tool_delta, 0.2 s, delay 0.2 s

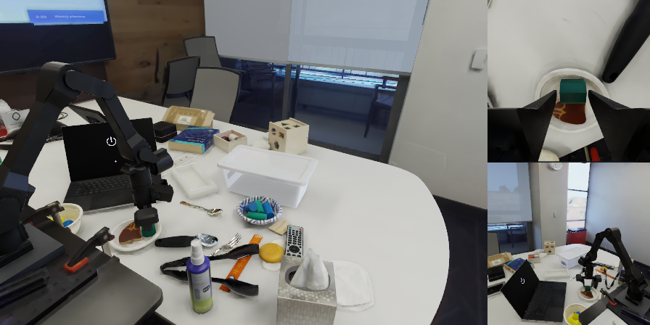R -290 574 719, 0 100 0, 34 0 -94, 50. Camera 616, 0 45 89, 100 0 0

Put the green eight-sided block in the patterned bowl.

R500500509500500499499
